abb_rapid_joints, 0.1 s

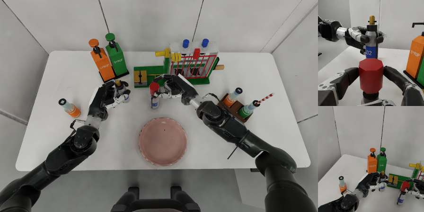R joints -36 -32 50 2 45 5 -9, 466 -5 163, -16 98 -10, 99 16 1, 34, tips 5 121 184, 7 178 178, 0 118 110, -25 125 117, -49 124 113. L joints -21 36 -42 -23 -44 16 42, 454 95 184, 33 -94 3, 94 33 -1, 15, tips 3 134 186, 4 165 183, 10 119 114, 34 124 118, 58 125 113. Camera 151 2 717, 40 -3 -92, -2 -100 3
T_ROB_R: MoveAbsJ [-35.9,-31.7,49.9,2.2,44.8,4.9,-8.8], vmax, fine, tool0;
T_ROB_R: g_MoveTo 33.6;
T_ROB_R: Set_thumb [4.7,120.9,184.2];
T_ROB_R: Set_index [6.7,177.5,178.3];
T_ROB_R: Set_middle [0.3,117.5,110.1];
T_ROB_R: Set_ring [-24.8,124.8,116.8];
T_ROB_R: Set_little [-48.8,123.8,113.4];
T_ROB_L: MoveAbsJ [-21.0,36.5,-42.1,-22.9,-43.6,15.6,42.4], vmax, fine, tool0;
T_ROB_L: g_MoveTo 15.1;
T_ROB_L: Set_thumb [3.0,133.8,185.8];
T_ROB_L: Set_index [3.5,165.5,182.8];
T_ROB_L: Set_middle [9.7,119.3,113.6];
T_ROB_L: Set_ring [34.5,124.1,117.9];
T_ROB_L: Set_little [58.3,125.3,112.7];

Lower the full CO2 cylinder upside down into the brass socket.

T_ROB_R: MoveAbsJ [-35.9,-31.5,50.2,4.3,44.6,3.2,-7.0], vmax, fine, tool0;
T_ROB_R: g_MoveTo 0.0;
T_ROB_R: Set_thumb [4.7,120.7,184.2];
T_ROB_R: Set_index [6.7,177.3,178.3];
T_ROB_L: MoveAbsJ [-21.0,36.2,-42.1,-23.6,-43.6,16.1,43.2], vmax, fine, tool0;
T_ROB_L: g_MoveTo 0.0;
T_ROB_L: Set_thumb [3.0,133.6,185.9];
T_ROB_L: Set_index [3.6,165.9,182.9];
